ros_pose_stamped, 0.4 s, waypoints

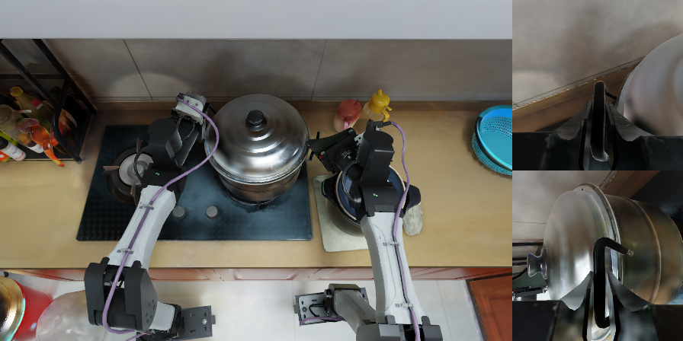R 379 -193 292, 89 23 -40, -25 -47 -85, 13. L 510 91 294, 91 -40 -7, -41 -90 -16, 15. Camera 6 1 938, 44 -5 -90, -11 -99 1
right_pose: {position: {x: 0.3793, y: -0.1927, z: 0.2916}, orientation: {x: -0.750, y: 0.369, z: -0.416, w: 0.360}}
right_gripper: {position: 0.0133}
left_pose: {position: {x: 0.5103, y: 0.0914, z: 0.2937}, orientation: {x: 0.702, y: -0.210, z: 0.675, w: 0.084}}
left_gripper: {position: 0.0149}

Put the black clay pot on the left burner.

right_pose: {position: {x: 0.3736, y: -0.1952, z: 0.2914}, orientation: {x: -0.751, y: 0.367, z: -0.417, w: 0.356}}
right_gripper: {position: 0.0304}
left_pose: {position: {x: 0.5049, y: 0.0992, z: 0.2993}, orientation: {x: 0.699, y: -0.212, z: 0.678, w: 0.084}}
left_gripper: {position: 0.0354}
